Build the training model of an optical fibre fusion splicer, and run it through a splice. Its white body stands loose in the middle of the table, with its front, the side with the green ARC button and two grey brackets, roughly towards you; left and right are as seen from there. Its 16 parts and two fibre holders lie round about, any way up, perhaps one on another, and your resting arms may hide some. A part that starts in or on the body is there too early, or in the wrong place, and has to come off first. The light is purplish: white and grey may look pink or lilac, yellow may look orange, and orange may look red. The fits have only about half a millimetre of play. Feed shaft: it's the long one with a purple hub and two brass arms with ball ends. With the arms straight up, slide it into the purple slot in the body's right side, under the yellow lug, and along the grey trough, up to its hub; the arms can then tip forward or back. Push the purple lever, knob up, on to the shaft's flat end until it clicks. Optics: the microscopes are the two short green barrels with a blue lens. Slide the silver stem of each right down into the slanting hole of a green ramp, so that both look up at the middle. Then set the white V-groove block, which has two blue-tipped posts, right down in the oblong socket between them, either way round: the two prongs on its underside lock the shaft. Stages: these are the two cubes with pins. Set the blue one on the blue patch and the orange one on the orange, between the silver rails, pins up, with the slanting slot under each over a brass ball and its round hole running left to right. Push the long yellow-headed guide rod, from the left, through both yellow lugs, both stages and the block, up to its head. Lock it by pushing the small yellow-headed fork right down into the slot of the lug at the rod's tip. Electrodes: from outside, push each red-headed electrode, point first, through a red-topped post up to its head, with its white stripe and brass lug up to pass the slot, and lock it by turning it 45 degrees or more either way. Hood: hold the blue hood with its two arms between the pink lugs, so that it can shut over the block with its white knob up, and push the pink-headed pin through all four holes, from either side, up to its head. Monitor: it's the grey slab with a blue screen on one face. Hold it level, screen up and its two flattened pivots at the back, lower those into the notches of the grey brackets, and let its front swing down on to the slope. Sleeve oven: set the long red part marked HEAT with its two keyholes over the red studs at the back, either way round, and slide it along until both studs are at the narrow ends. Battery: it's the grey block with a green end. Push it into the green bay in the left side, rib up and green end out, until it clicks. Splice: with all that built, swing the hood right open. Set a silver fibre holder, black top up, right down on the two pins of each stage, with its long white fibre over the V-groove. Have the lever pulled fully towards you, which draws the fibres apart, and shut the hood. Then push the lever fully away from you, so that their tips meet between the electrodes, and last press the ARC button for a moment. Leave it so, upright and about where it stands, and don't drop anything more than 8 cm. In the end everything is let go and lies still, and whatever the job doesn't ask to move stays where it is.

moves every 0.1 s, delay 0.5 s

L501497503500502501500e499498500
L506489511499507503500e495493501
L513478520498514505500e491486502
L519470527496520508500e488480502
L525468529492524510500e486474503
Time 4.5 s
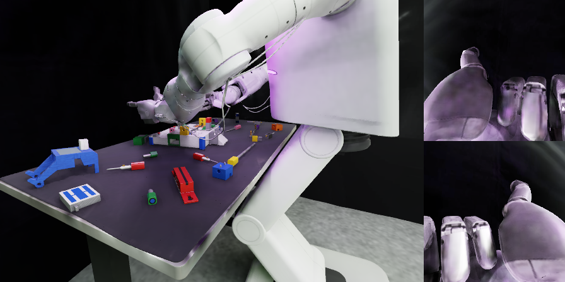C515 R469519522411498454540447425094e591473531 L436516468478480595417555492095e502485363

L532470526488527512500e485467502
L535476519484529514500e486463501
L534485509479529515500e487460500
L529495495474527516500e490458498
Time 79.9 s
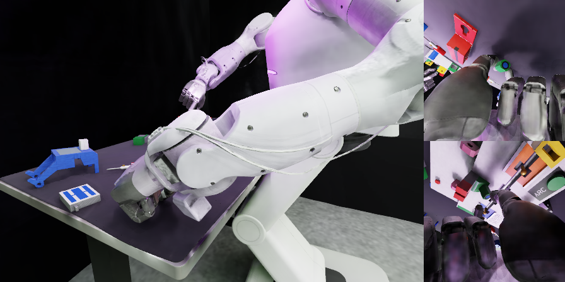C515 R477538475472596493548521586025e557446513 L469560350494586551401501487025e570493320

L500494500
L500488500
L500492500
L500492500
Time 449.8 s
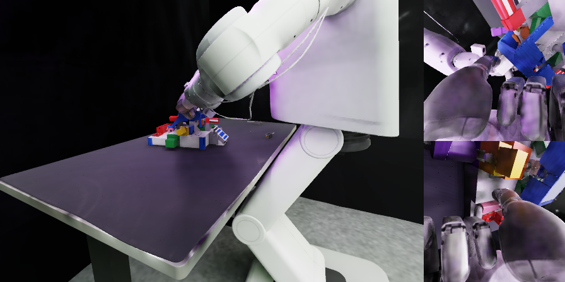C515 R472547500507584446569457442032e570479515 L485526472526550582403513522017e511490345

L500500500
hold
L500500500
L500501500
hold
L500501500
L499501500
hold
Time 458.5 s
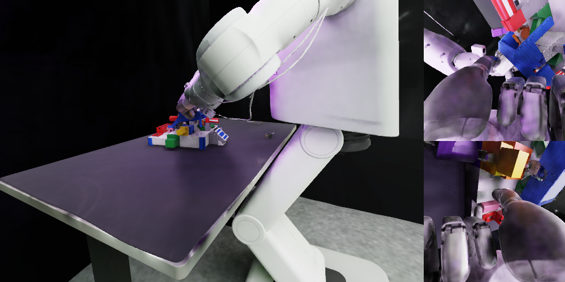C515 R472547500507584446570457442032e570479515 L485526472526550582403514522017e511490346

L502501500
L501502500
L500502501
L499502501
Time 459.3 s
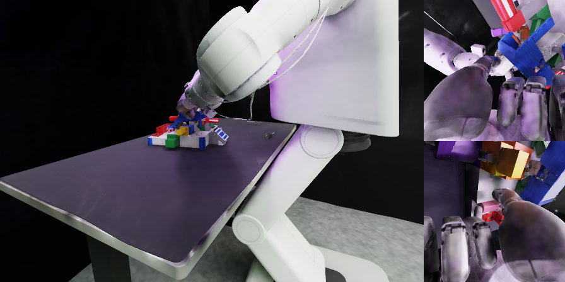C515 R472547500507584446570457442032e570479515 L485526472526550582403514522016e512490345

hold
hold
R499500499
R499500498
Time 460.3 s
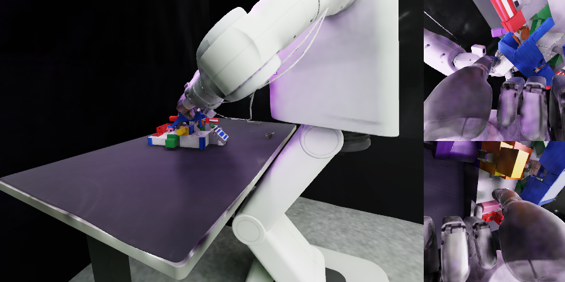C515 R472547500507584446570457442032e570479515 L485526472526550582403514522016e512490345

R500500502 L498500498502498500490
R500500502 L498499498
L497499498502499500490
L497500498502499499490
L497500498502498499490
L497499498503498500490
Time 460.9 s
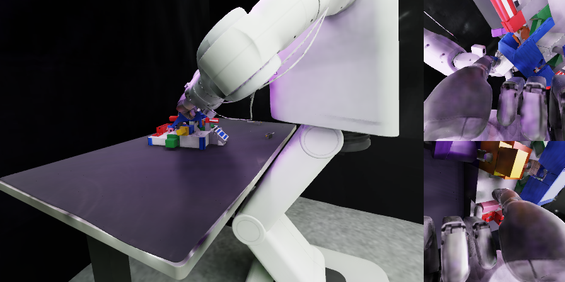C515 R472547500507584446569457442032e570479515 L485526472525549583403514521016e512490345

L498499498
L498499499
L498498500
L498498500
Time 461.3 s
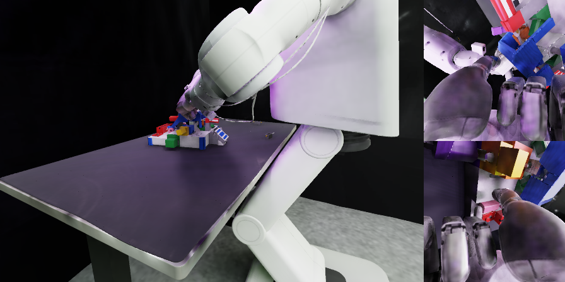C515 R472547500507584446569457442032e570479515 L485526471525547585403515520016e512491345

hold
hold
hold
hold
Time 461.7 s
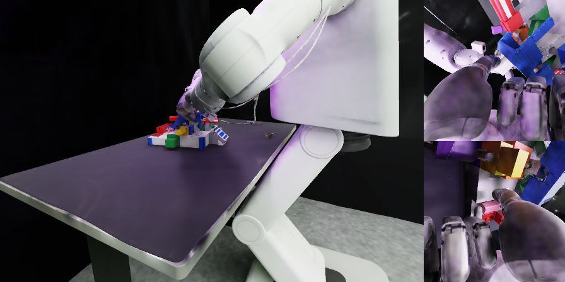C515 R472547500507584446569457442032e570479515 L485526471524546586403514520016e513491344

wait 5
R500501500
R500502499
R500502498
R500501498
R499500498
R499500497
R499500496
R499500496
R499500495
R499500496
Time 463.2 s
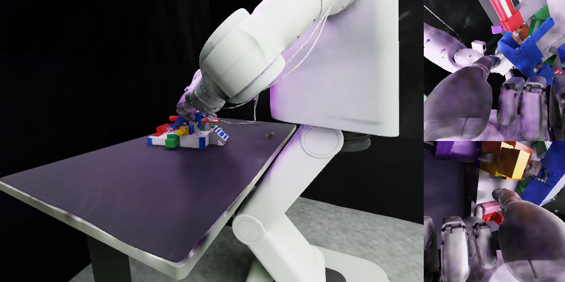C515 R472547500507584446569457442032e570479515 L485526471524546586403514520016e513491344

R499500496
R499500496
R499500496
R499500496
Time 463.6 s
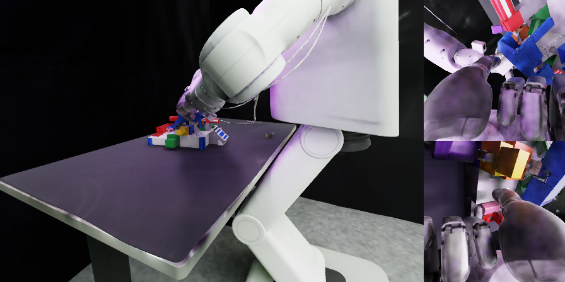C515 R472547500507584447569457442032e570479514 L485526471524546586403514520016e513491344

R499499496
R499499496
R499500496
R499500496
R500499497
R500499497
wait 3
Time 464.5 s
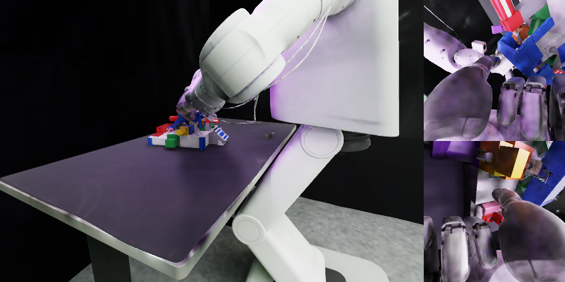C515 R472547499507584447569457442032e570479514 L484526471524546586403514520016e513491344

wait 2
L499500500
R499500498
R499500498
R500499498 L499499500
R500499497
R499499497
R499499497 L500499499
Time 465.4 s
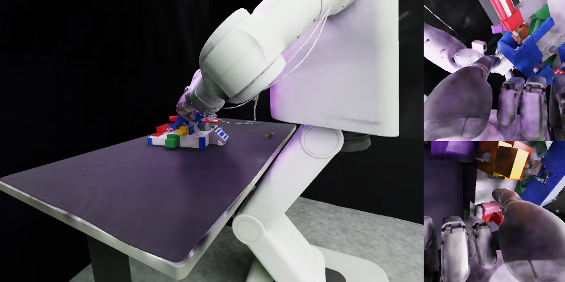C515 R472547499507584447569457442033e570480514 L484526471524546586403514520016e513491344

R500499497
hold
R500500501
L500500500
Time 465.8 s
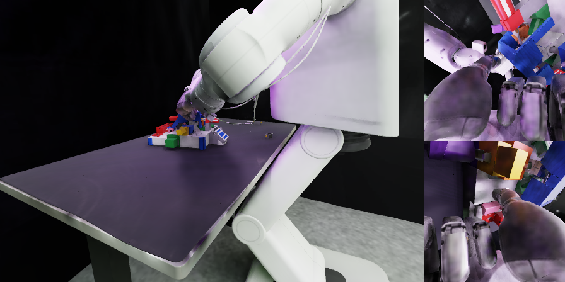C515 R472547499507584447569457442033e570480514 L484526471524546586403514520016e513491344

R500500500
R500500499 L500501500
L500500500
hold
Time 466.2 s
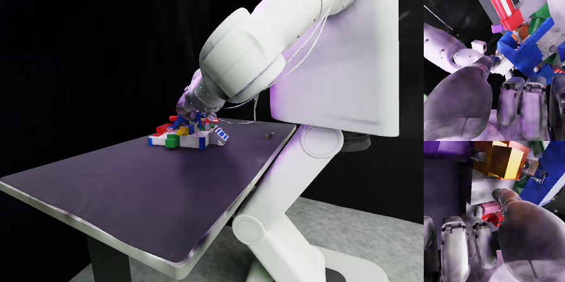C515 R472547498507584446569457442033e570480514 L484526471524546586403514519016e513491344

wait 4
R499500498
R499500497
R499500497
R499500496
R498500495
R499500496
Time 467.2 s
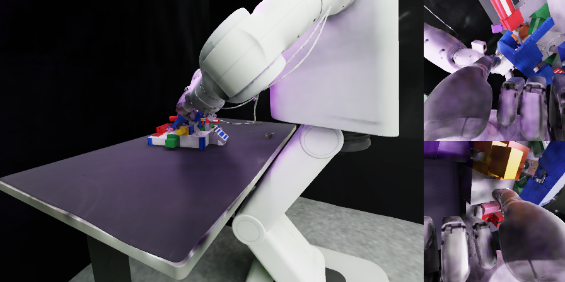C515 R472547497507584446569457442033e569480514 L484526471524546586403514519016e513491344

hold
hold
hold
hold
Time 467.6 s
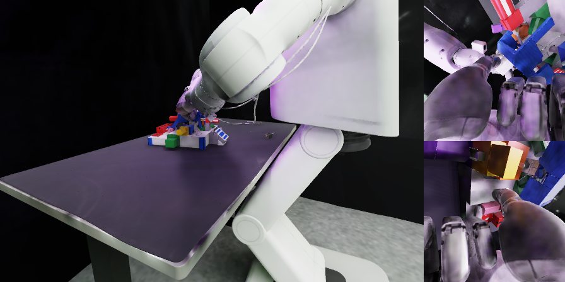C515 R471547496507584446569457442033e569480514 L484526471524546586403514519016e513491344

hold
R500498501
R501497504
R502497505
R502497507
R501498506
R501495508
R502491510
R503489511
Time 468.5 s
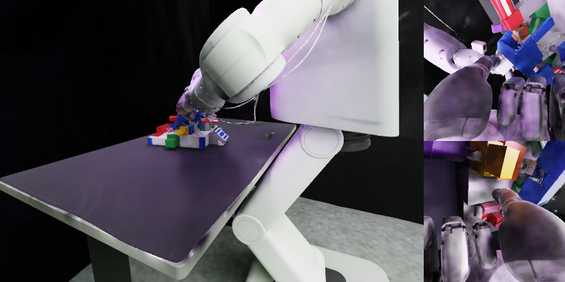C515 R471546497507584446570457443033e570480514 L484526471524546586403514519016e513491344

R502493508
R501498505
R500500502
R500500503
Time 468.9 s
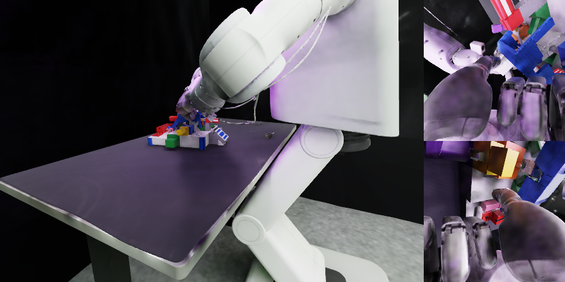C515 R472544499507584446570457443033e570479515 L484526471524546586403514519016e513491344

R500500503
R500500502
hold
hold
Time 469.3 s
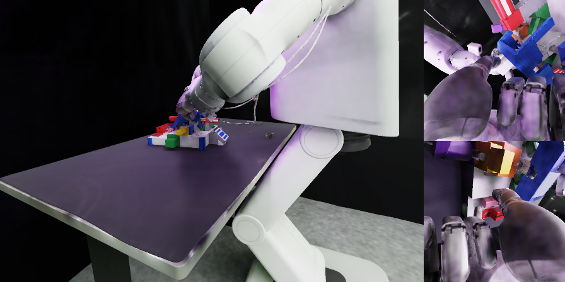C515 R472542501507584446570457443033e571478517 L484526471524546586403514519016e513491344

hold
L495496501499500497507
L491492502498500494500
L489491503498500493500
L488491503498499493500
L489492502499499494500
L488493502499499495500
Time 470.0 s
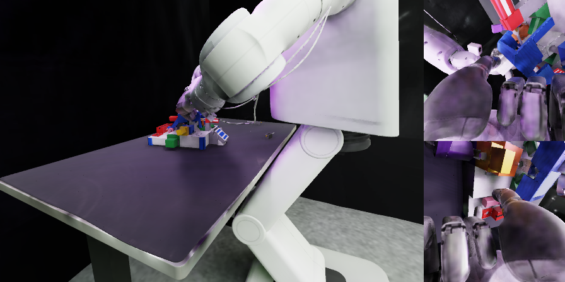C515 R472542501507584446570457443033e571478517 L484525471525546585403516520016e512490344

L487493503498500494500
L486493503498500493500
L486493503498499493500
L488495503498499495500
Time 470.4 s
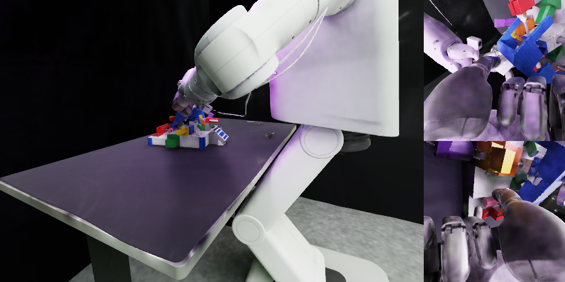C515 R472542501507584446570457442033e571478517 L480522472530545584406527519016e510489346

L487496503498499495500
L486496503498499493500e490491508
L485496503498499493500e489490508
L484496502497499494500
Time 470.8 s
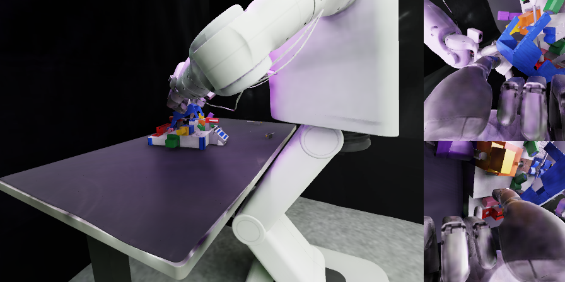C515 R472542501507584446570457442033e571478517 L475519473535544583409537519016e508488349

L486497502498499495500
L485498503498499495500
L484499503498499494500
L484500503497499494500e491490511
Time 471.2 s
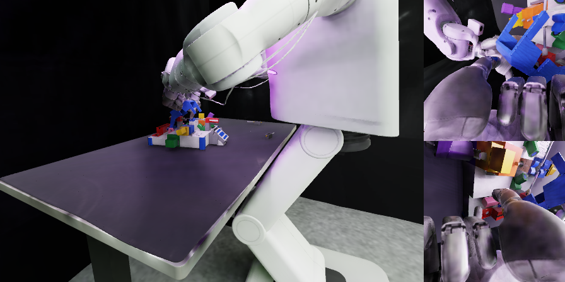C515 R472542501507584446570457442033e571478517 L471517475539542582413547518016e505486352

L485500503497499494500e490488510
L486499502498499495500
L491501501
L491502501498499498500
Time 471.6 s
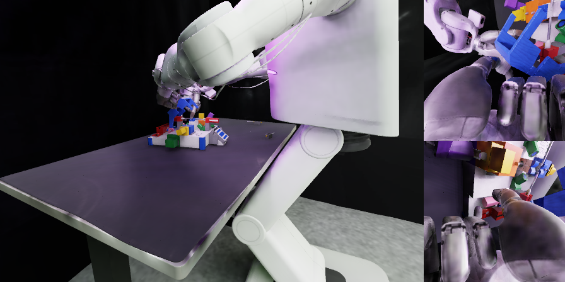C515 R472542501507584446570457442033e571478517 L465515476544540581418555517016e502484356

L489502501498499497500e493490507
L489502501498499497500e492488507
L489502501498499497500
L491502501498499497500
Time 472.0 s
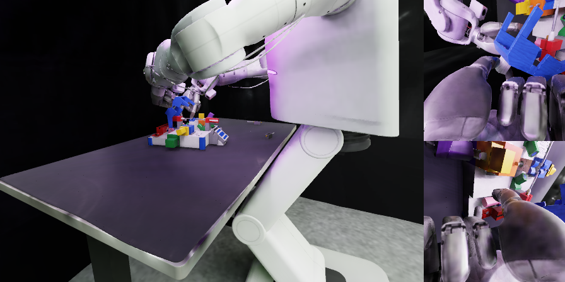C515 R472542501507584446570457442033e571478517 L461515477547538580423562515017e500481360

L492502501
L492502500499499499500
L494502500e494489503
L495502500499499499500e494487503
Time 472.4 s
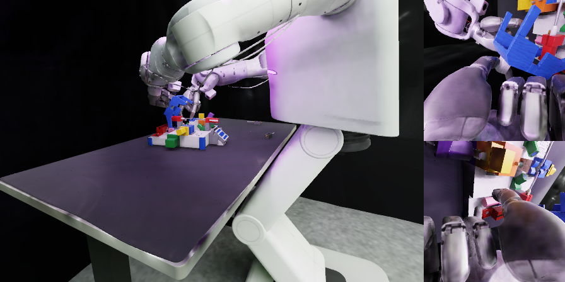C515 R472542501507584446570457442033e571478517 L458515478549537579427567514017e498478363

L493502500498499499500
L493502500498499499500
L494502500499499499500
L494503500499499499500
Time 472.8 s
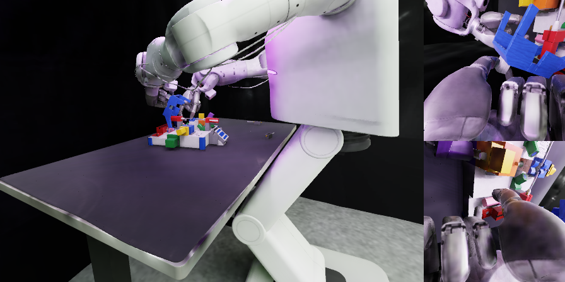C515 R472542501507584446570457442033e571478517 L456515479550536579429569514018e497477366

L493503500499499499500e496490505
L495502499e495488503
L495501499499499500500
L494502500
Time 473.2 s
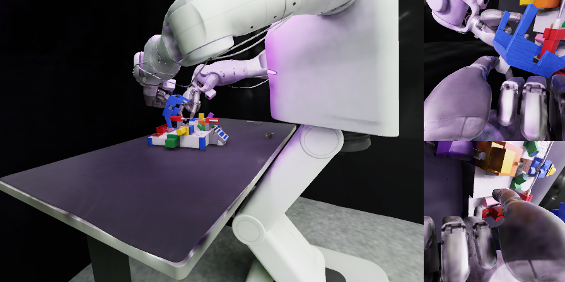C515 R472542501507584446570457442033e571478517 L454516479551535578431572513018e495474367

L494503500499499499500
L493503500
L494503500498499499500e497491507
L494503500e496489507
